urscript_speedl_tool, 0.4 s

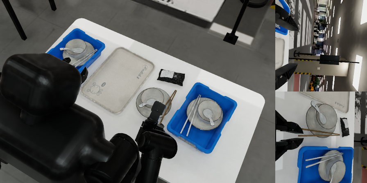R 98 1194 538, 26 82 51, 89 0 -46, 14. L -254 1015 771, 54 -17 82, 83 -6 -56, 94. Camera 1285, 0 86 52, 100 0 0

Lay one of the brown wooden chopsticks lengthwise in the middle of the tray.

speedl(in_tool([-0.006, -0.005, 0.075, 0.01, 0.00, -0.01]), a=5) # right
rq_move(219) # right
speedl(in_tool([0.000, 0.000, 0.000, 0.00, 0.00, 0.00]), a=5) # left
rq_move(0) # left
